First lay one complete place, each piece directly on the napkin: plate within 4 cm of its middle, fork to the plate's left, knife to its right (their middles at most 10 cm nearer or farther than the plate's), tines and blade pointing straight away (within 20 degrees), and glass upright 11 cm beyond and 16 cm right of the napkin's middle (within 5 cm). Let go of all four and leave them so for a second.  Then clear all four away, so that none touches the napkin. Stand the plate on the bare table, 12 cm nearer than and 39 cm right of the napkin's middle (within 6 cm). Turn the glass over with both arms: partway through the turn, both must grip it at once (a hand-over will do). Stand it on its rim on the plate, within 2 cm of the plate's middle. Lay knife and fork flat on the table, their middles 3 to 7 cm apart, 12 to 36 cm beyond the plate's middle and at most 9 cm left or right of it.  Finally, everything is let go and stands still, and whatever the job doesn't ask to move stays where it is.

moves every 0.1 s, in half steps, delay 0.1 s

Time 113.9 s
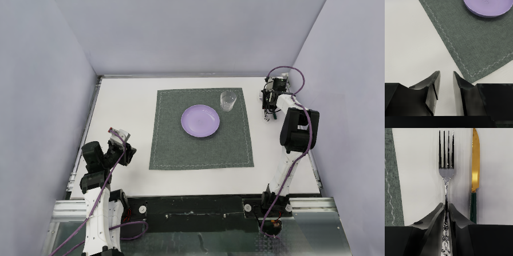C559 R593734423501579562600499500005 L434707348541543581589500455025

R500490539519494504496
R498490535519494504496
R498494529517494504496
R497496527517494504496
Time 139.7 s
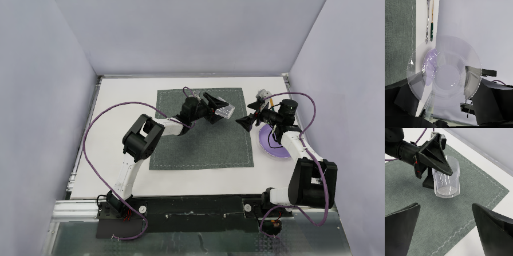C559 R550693386422520559560500580091 L536709400584519551511402518076

R487510499502494512500 L496420489497496469500
R490510497503496507500 L496424495501496474500
R492514495 L496430500506496481500
R493516492 L498434501507498485500
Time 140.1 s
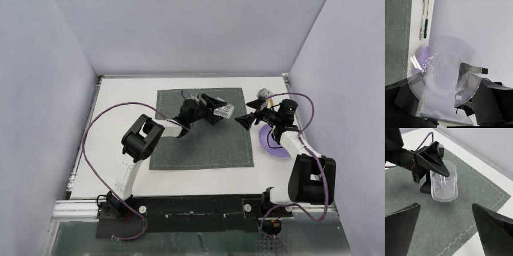C559 R549692387420515558559501581091 L535707399584515552503403524076

R494520489 L498438501508498488500
R494522489 L498440501508498488500
R495520491 L498444501509498490500
R497510497 L498460501508498493500
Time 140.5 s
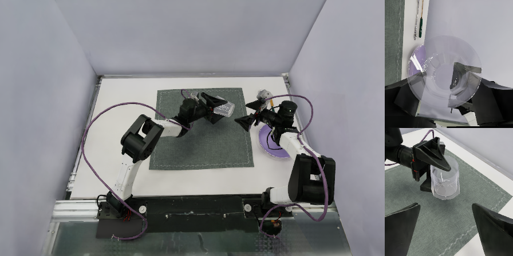C559 R549694386420515558559502581091 L535701399585510552499402521076

L501484502
L501506502
L501516502
L501516502
